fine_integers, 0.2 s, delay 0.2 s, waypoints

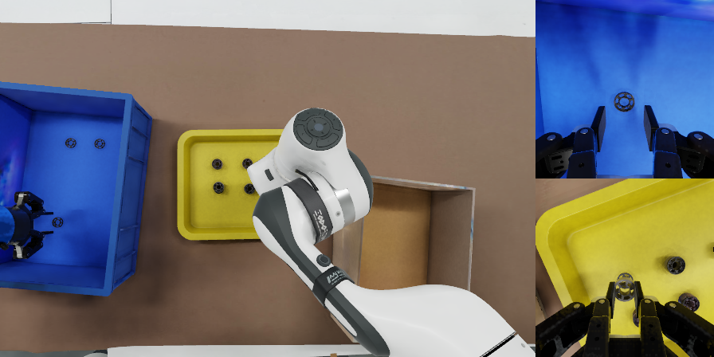R 500 -64 64, -19 6 -98, 32 95 0, 25. L 419 476 49, 0 0 -100, 100 3 0, 40. Camera 457 2 862, 8 -4 -100, 0 -100 4
49965,-6358,6415,-4781,-29073,-462,2463,41903,47584,4904,-21909,-22472,2,3987

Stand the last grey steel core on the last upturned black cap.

49980,-6413,5507,-4829,-29108,-398,1,41776,47574,4254,-21912,-22449,42,4044
